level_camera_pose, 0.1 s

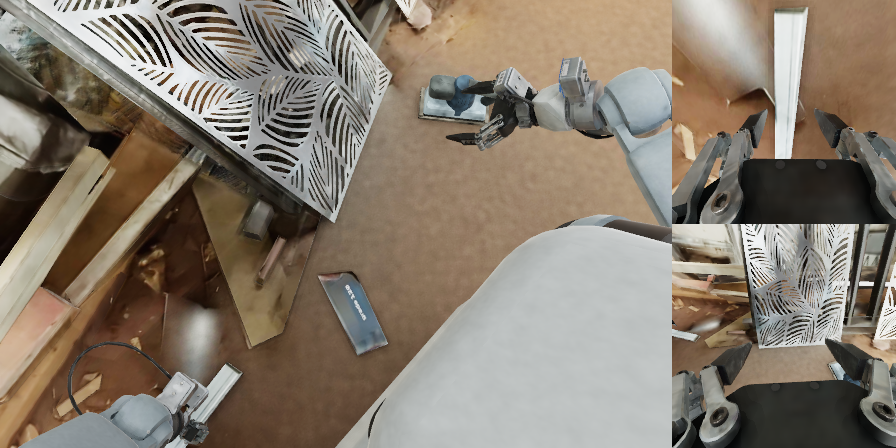R 218 814 486, -76 59 28, 36 1 93, 101. L -300 1116 -51, 1 100 0, 83 0 -56, 66. Camera 1186, 0 95 32, 100 0 0
R554703371424559528536501593101 L425779237501600500583500444066

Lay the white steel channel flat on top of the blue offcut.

L422779235501600500582499443065
